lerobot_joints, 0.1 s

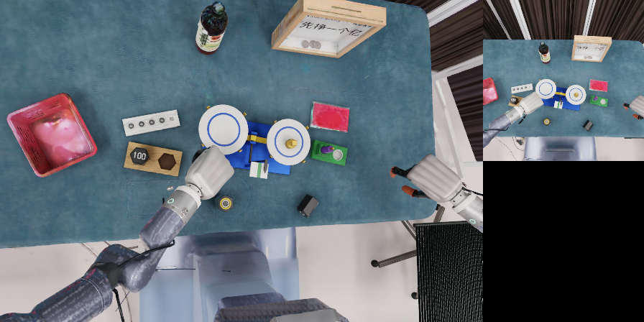R joints 55 -60 -53 -76 -88 91 16, 325 -375 151, -18 19 -97, 72 69 0, 37, tips -14 94 125, -27 130 139, -29 76 89, -43 78 74, -58 79 61. L joints -39 -70 -18 -108 63 28 56, 356 130 103, -11 -7 -99, 60 -80 -1, 18, tips 4 97 116, 25 115 141, 23 80 76, 40 82 68, 57 81 60. Camera 350 246 894, 5 -25 -97, -3 -97 25
{"right_j1.pos": 54.7, "right_j2.pos": -59.8, "right_j3.pos": -53.3, "right_j4.pos": -76.4, "right_j5.pos": -88.3, "right_j6.pos": 90.9, "right_j7.pos": 16.1, "right_grip.pos": 35, "right_thumb_x.pos": -14.0, "right_thumb_y.pos": 94.1, "right_thumb_z.pos": 125.2, "right_index_x.pos": -26.5, "right_index_y.pos": 130.4, "right_index_z.pos": 139.4, "right_middle_x.pos": -29.3, "right_middle_y.pos": 75.8, "right_middle_z.pos": 89.5, "right_ring_x.pos": -42.8, "right_ring_y.pos": 77.5, "right_ring_z.pos": 73.5, "right_little_x.pos": -57.8, "right_little_y.pos": 78.7, "right_little_z.pos": 61.2, "left_j1.pos": -39.2, "left_j2.pos": -70.3, "left_j3.pos": -17.8, "left_j4.pos": -108.1, "left_j5.pos": 62.7, "left_j6.pos": 28.2, "left_j7.pos": 56.4, "left_grip.pos": 18, "left_thumb_x.pos": 4.4, "left_thumb_y.pos": 97.1, "left_thumb_z.pos": 116.1, "left_index_x.pos": 25.5, "left_index_y.pos": 114.6, "left_index_z.pos": 141.1, "left_middle_x.pos": 23.4, "left_middle_y.pos": 80.4, "left_middle_z.pos": 76.4, "left_ring_x.pos": 39.9, "left_ring_y.pos": 81.6, "left_ring_z.pos": 68.3, "left_little_x.pos": 56.7, "left_little_y.pos": 80.7, "left_little_z.pos": 60.1}

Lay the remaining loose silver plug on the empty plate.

{"right_j1.pos": 54.7, "right_j2.pos": -59.8, "right_j3.pos": -53.3, "right_j4.pos": -76.4, "right_j5.pos": -88.3, "right_j6.pos": 90.9, "right_j7.pos": 16.1, "right_grip.pos": 38, "right_thumb_x.pos": -14.0, "right_thumb_y.pos": 94.1, "right_thumb_z.pos": 125.2, "right_index_x.pos": -26.5, "right_index_y.pos": 129.8, "right_index_z.pos": 139.3, "right_middle_x.pos": -29.3, "right_middle_y.pos": 75.8, "right_middle_z.pos": 89.5, "right_ring_x.pos": -42.8, "right_ring_y.pos": 77.5, "right_ring_z.pos": 73.5, "right_little_x.pos": -57.8, "right_little_y.pos": 78.7, "right_little_z.pos": 61.2, "left_j1.pos": -43.8, "left_j2.pos": -70.2, "left_j3.pos": -18.0, "left_j4.pos": -107.7, "left_j5.pos": 56.8, "left_j6.pos": 28.3, "left_j7.pos": 57.8, "left_grip.pos": 0, "left_thumb_x.pos": 4.5, "left_thumb_y.pos": 97.1, "left_thumb_z.pos": 116.2, "left_index_x.pos": 25.5, "left_index_y.pos": 115.4, "left_index_z.pos": 141.4, "left_middle_x.pos": 23.4, "left_middle_y.pos": 80.4, "left_middle_z.pos": 76.4, "left_ring_x.pos": 39.9, "left_ring_y.pos": 81.6, "left_ring_z.pos": 68.3, "left_little_x.pos": 56.7, "left_little_y.pos": 80.7, "left_little_z.pos": 60.1}
